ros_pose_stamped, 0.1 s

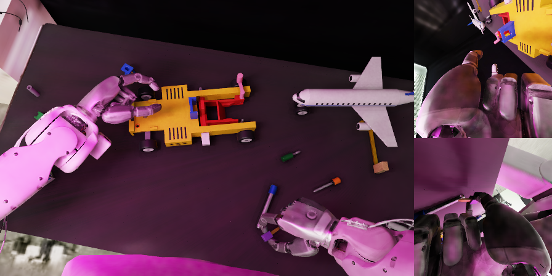R 242 -138 39, -30 42 -86, -84 -54 3, 13, tips -44 -85 195, -43 -106 195, -26 -78 97, -6 -81 91, 13 -87 80. L 491 161 162, 20 -88 -43, 90 33 -26, 42, tips -53 73 194, -53 125 195, -28 80 95, -8 83 91, 11 89 80. Camera 220 2 802, 30 5 -95, 16 -99 0
right_pose: {position: {x: 0.2423, y: -0.1385, z: 0.0387}, orientation: {x: -0.843, y: 0.467, z: 0.240, w: 0.116}}
right_gripper: {position: 0.0132}
right_thumb: {thumb_x: -0.0436, thumb_y: -0.0854, thumb_z: 0.1953}
right_index: {index_x: -0.0426, index_y: -0.1061, index_z: 0.1950}
right_middle: {middle_x: -0.0261, middle_y: -0.0784, middle_z: 0.0969}
right_ring: {ring_x: -0.0064, ring_y: -0.0811, ring_z: 0.0913}
right_little: {little_x: 0.0127, little_y: -0.0872, little_z: 0.0799}
left_pose: {position: {x: 0.4913, y: 0.1615, z: 0.1625}, orientation: {x: 0.425, y: 0.732, z: -0.391, w: 0.362}}
left_gripper: {position: 0.0416}
left_thumb: {thumb_x: -0.0525, thumb_y: 0.0733, thumb_z: 0.1944}
left_index: {index_x: -0.0533, index_y: 0.1255, index_z: 0.1951}
left_middle: {middle_x: -0.0279, middle_y: 0.0804, middle_z: 0.0946}
left_ring: {ring_x: -0.0085, ring_y: 0.0828, ring_z: 0.0907}
left_little: {little_x: 0.0107, little_y: 0.0889, little_z: 0.0804}

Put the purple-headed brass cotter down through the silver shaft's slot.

right_pose: {position: {x: 0.2773, y: -0.0976, z: 0.0575}, orientation: {x: -0.860, y: 0.458, z: 0.188, w: 0.123}}
right_gripper: {position: 0.0000}
right_index: {index_x: -0.0428, index_y: -0.1068, index_z: 0.1953}
left_pose: {position: {x: 0.4603, y: 0.1603, z: 0.1592}, orientation: {x: 0.336, y: 0.733, z: -0.485, w: 0.338}}
left_gripper: {position: 0.0400}
left_index: {index_x: -0.0532, index_y: 0.1251, index_z: 0.1950}
left_middle: {middle_x: -0.0278, middle_y: 0.0804, middle_z: 0.0947}
left_ring: {ring_x: -0.0085, ring_y: 0.0828, ring_z: 0.0906}
